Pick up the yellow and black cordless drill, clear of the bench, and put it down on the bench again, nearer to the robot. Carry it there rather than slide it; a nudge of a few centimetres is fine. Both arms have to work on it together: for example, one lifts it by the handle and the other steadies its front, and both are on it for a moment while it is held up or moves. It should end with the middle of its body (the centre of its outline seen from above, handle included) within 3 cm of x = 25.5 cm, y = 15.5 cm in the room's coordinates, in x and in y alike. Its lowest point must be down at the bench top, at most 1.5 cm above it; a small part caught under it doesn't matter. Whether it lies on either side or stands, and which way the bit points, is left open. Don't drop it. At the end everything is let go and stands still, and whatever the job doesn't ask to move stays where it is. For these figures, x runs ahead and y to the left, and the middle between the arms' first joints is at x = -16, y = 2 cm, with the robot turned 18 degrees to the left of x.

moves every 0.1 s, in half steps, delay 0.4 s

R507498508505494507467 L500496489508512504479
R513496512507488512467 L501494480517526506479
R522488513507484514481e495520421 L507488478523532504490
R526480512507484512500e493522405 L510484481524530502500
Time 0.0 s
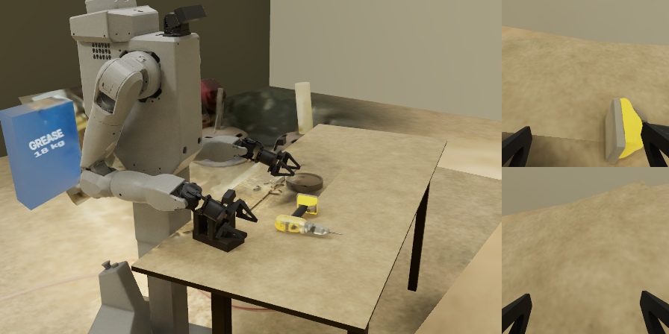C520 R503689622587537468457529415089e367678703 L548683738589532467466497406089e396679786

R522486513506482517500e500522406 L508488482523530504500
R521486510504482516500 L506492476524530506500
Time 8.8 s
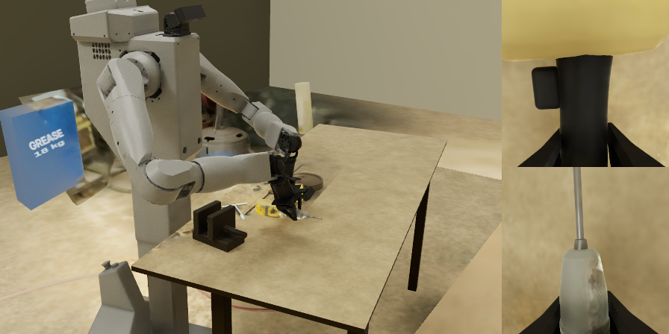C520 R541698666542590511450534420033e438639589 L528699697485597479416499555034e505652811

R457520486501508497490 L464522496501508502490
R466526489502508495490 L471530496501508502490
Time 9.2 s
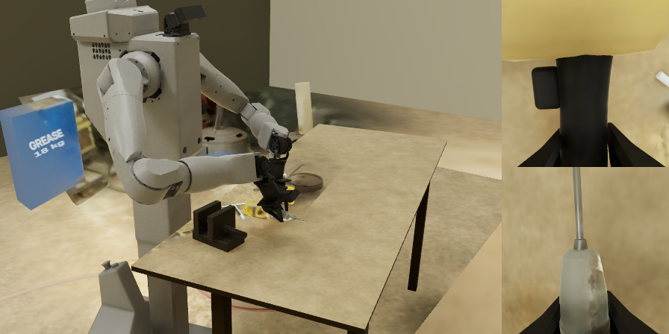C520 R529700664543590509444534424033e430637584 L519700695484597480420499560034e504653811

R494520494 L494520502501504502490
R502514495 L503516501
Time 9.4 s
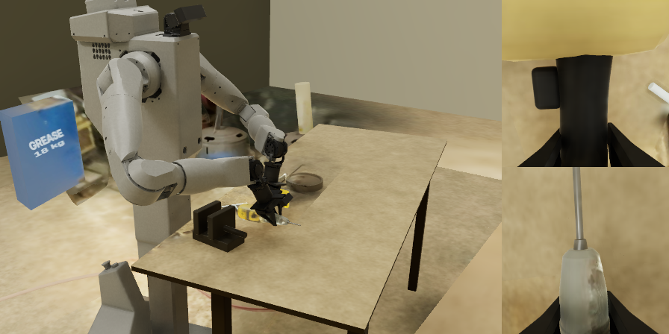C520 R525703663543590507442534426033e426637583 L515704694483597480422500562034e502655811

R505508496501502496490 L504510501
R505502496e503492497 L503504503e488512496
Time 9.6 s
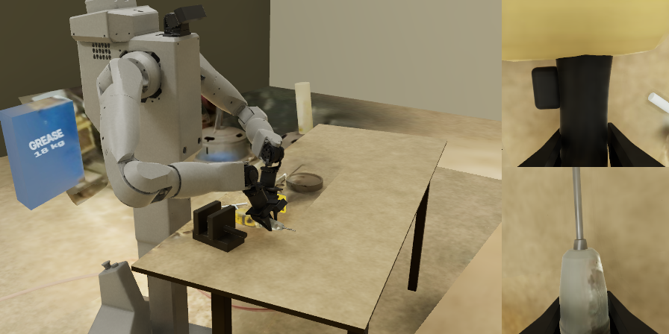C520 R521708662543590507441534427033e423638583 L512708694483596480423499563034e500657811

R506502498e505492496 L505502502e488512496
R507502495 L505506502
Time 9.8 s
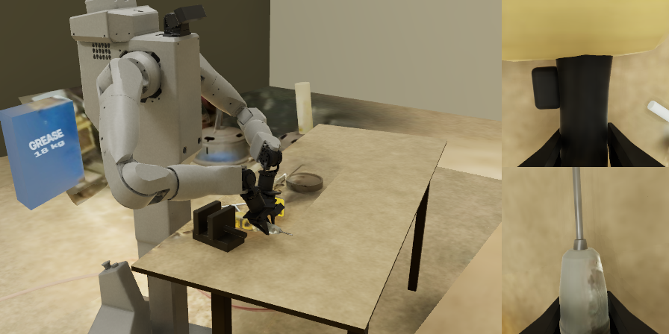C520 R519711662543590507440534427033e422639583 L510711693482596480423499564034e499658810

R507506495 L503506501
R504510494 L503512501
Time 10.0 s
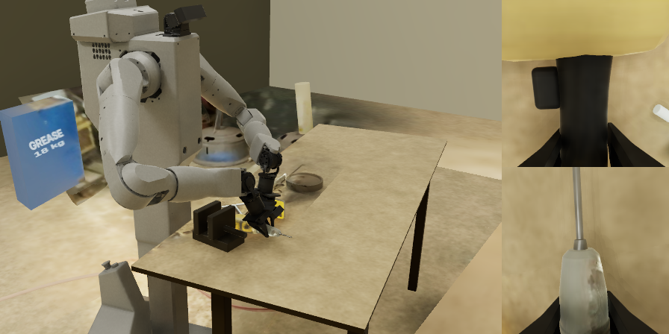C520 R519713662544590507440534428033e421639583 L510713693482596480424499565034e498659810

R503512497 L504512501
R501508497 L504510501
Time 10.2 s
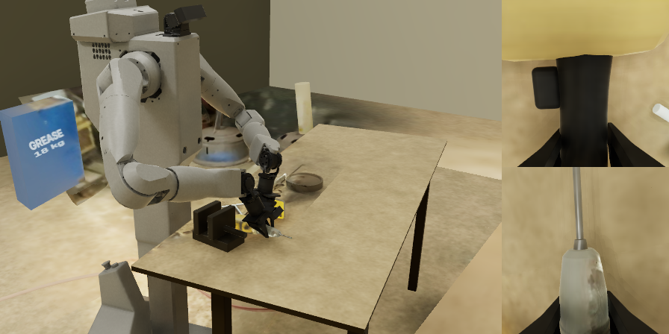C520 R519713662544589507440535428033e422639583 L510713693482596480424499565034e497660810

L504506501
R500500494 L507504502
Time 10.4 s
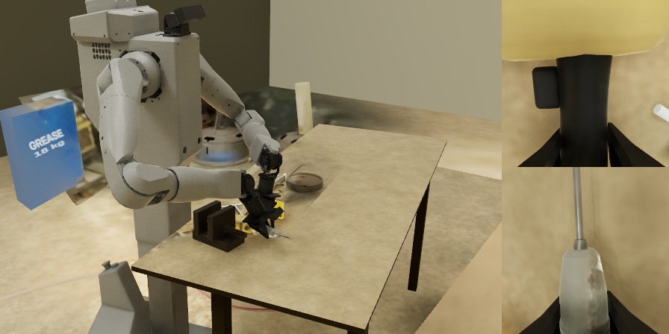C520 R519714662545589508441536428033e422639583 L510714693482596480423499564034e497660810

R500498494 L507504502
R500500494 L505504502
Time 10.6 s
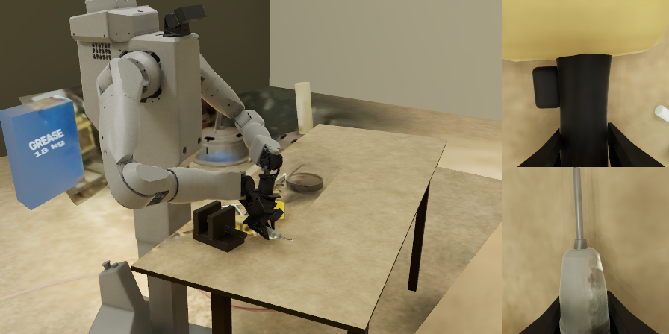C520 R520715662545589508441537428033e421639583 L510714693482596480423499564034e497660810

R501500496 L505504502
R501498496 L507504502
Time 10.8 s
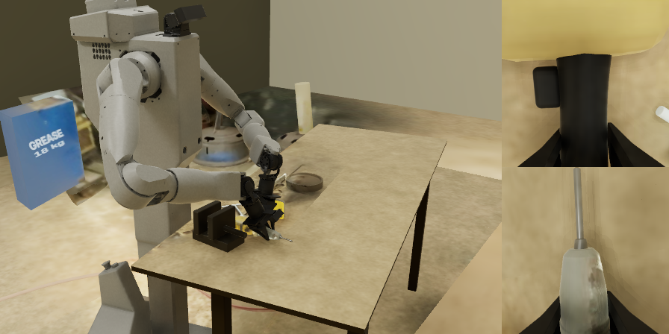C520 R520715662545589508441537428033e421639583 L510714693482596480423499564034e497660810

R501498496 L507504502
R501500496 L507504502
R501500496 L507504502
R501500496 L507504502
R501500496 L505504502
L505504502
L507504502
R499498498500502500525 L507504502501502497535
R502498499500502500525 L507504502501502497535
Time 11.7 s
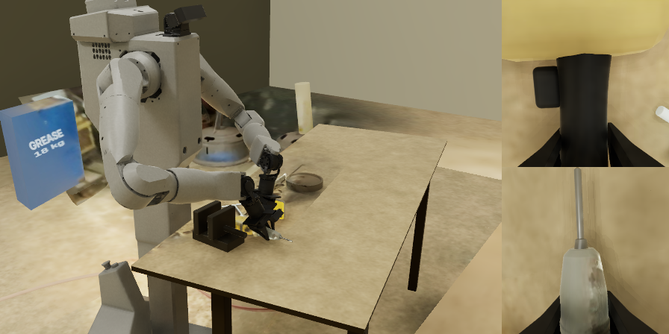C520 R520715662545589508441536428033e421639583 L510714693481596480423498564034e497660810

R503498501502500499522 L505502502501500497531
R502500510 L492498503501502502510
R500502511 L495496504
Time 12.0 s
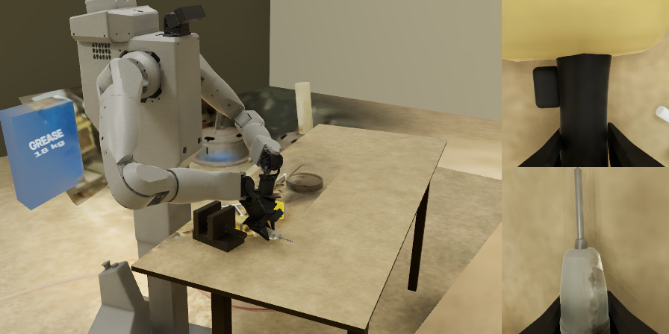C520 R520715662545589507441536428033e421639583 L511714693482596480423499564035e497660810

R498502511 L495498504
R498500511 L495498504
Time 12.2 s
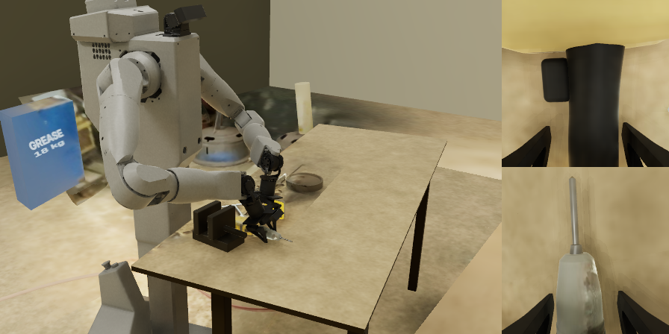C520 R520715660545589505440534428054e422639583 L513715693484597480423501564062e497660809

R482462504506500498500 L500454511
R467424502507500495500 L506412517
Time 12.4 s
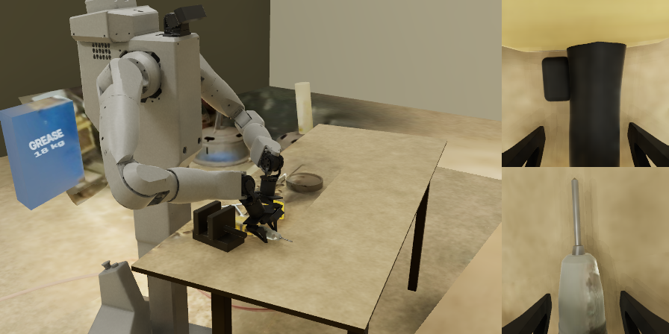C520 R520715660545589505440534428056e422639583 L513715693484597480423501564067e497660809

R471396498513500489500 L508386516
R485392493518500485500 L522380513
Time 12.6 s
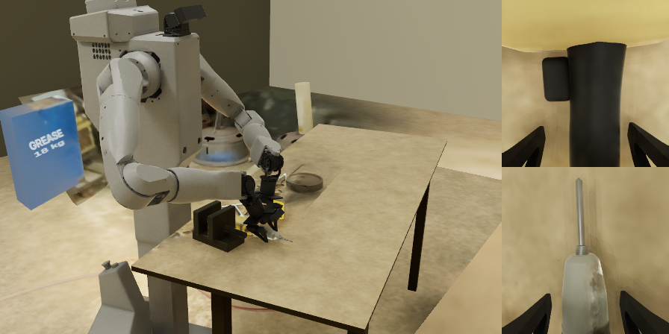C520 R520714661546589506440535428056e421639583 L513715693484597480423501564067e497660810

R490438495514500491500 L508430510
R492484495e479496495 L498476507
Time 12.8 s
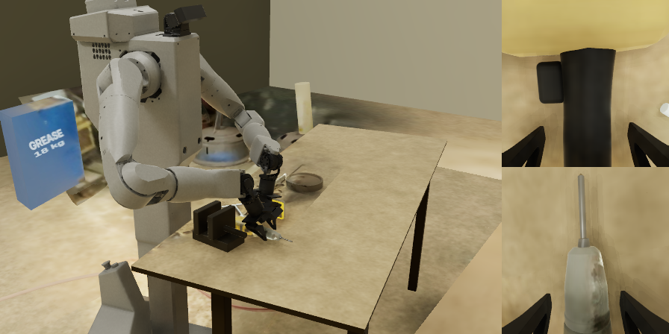C520 R518711662546589507441537428056e420638582 L511712694482596480424499565067e497659810

R494506502e491508503 L494502506
R490510512 L492504507
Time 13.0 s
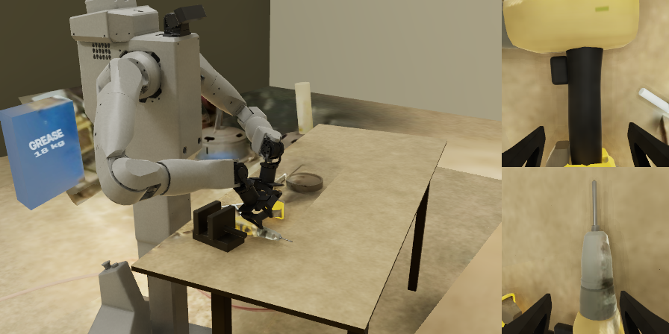C520 R516699662550586512443542430056e416633578 L513700695483596480423500564067e501656811

R495506510 L494498506
R496504508 L496498506
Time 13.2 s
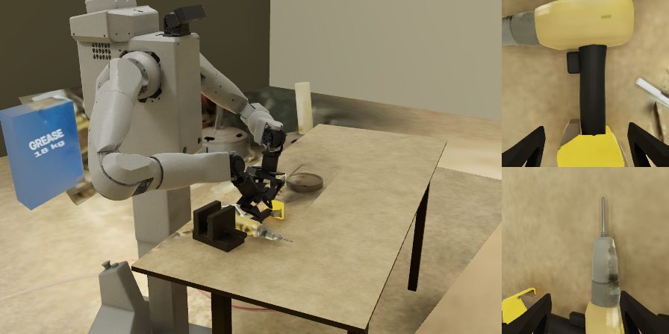C520 R516693659553584513444546431056e412630576 L515693694485596479424502565067e503653812

R496504508 L496498506
R496504508 L496498506
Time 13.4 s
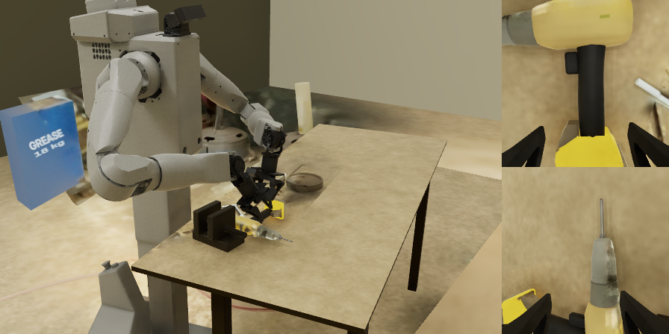C520 R516693659553584514443547432056e411631576 L514694695484597479424502565067e503653812

R496504508 L496498506
R496504508 L494498506
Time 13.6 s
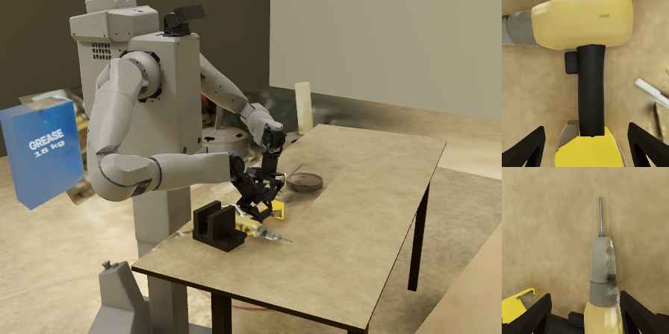C520 R516693659553584514443546432056e411631576 L514694695484597479424502565067e503653812

R498504505 L497498503
R499500504
hold
L497500503
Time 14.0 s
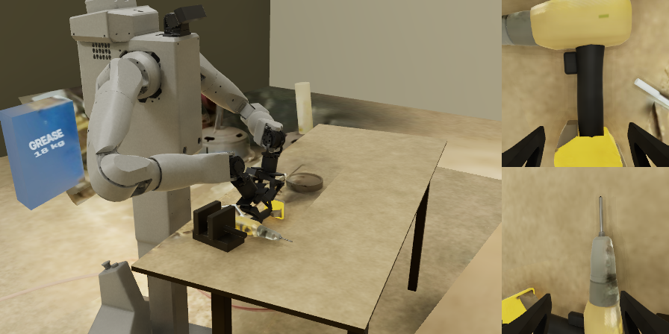C520 R516693659552584514443546432056e411631576 L514694695484597479424501565067e503653812

L497500503
hold
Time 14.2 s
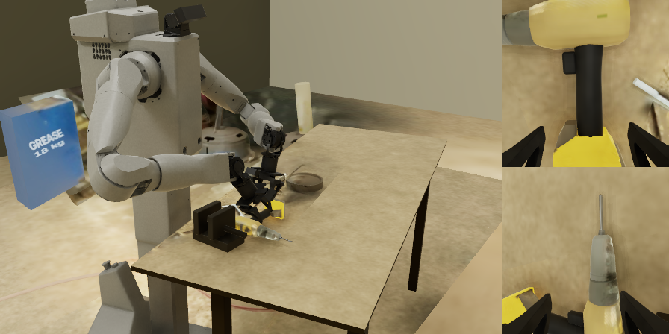C520 R515694660552584514443547432056e411631576 L514694695484597480424501565067e503653812

hold
hold
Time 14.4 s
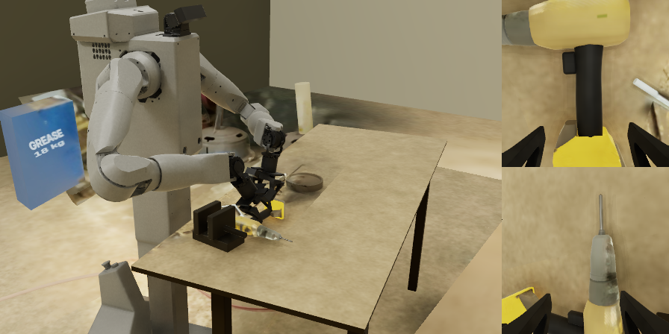C520 R515694660552584514444547432056e411631576 L514694695484597480424501565067e503653812

hold
hold
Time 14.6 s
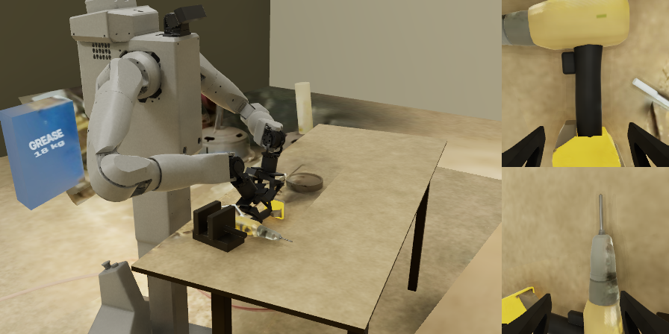C520 R515694660552584514444547432056e411631576 L514694695484597480424501565067e503653812

hold
hold
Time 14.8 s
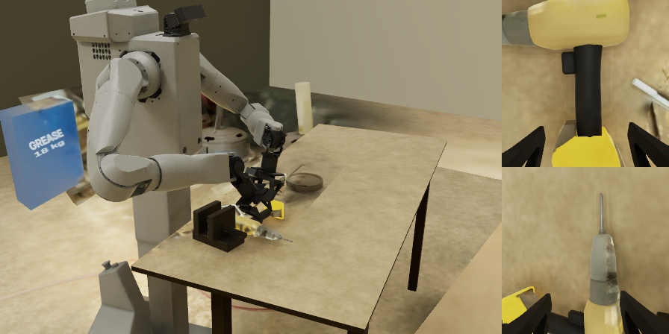C520 R515694660552584514444547432056e411631576 L514694695483597480424500565067e503653812

hold
hold
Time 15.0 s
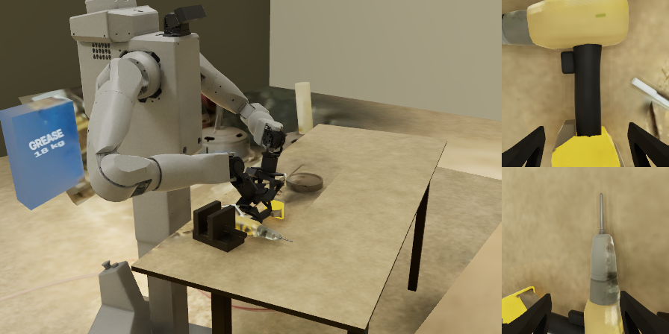C520 R515694660552584514444547432056e411631576 L514694695483597480424500565067e503653812

hold
hold
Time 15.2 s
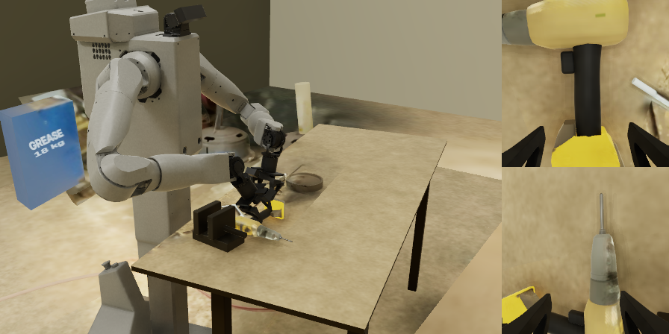C520 R515694660552584514444547432056e411631576 L514694695483597480424500565067e503653812

hold
hold
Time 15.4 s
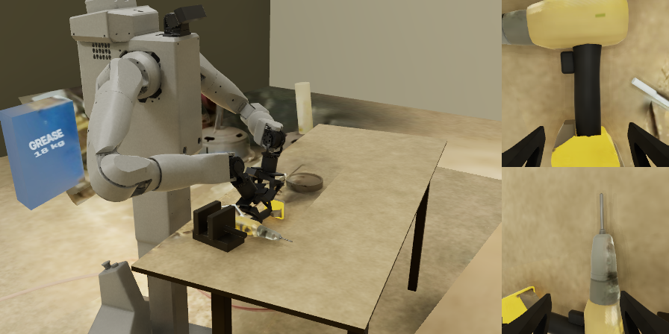C520 R515694660552584514444547432056e411631576 L514694695483597480424500565067e503653812

done
